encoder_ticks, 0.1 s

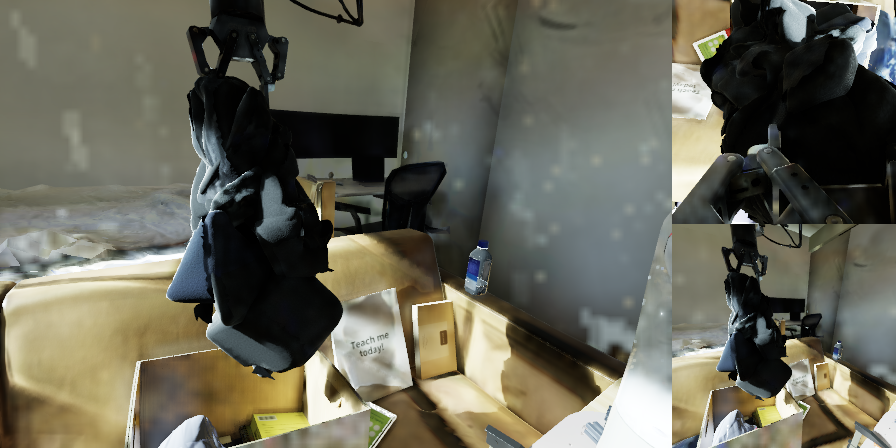R joints 19 4 14 -85 -3 89 35, 491 294 791, 1 -3 -100, 2 100 -3, 59. Camera -38 457 762, 81 -51 -28, -53 -85 2
2262,2090,2204,1079,2016,3056,2442,59

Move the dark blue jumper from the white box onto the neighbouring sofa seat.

2256,2081,2202,1111,2041,3009,2410,20
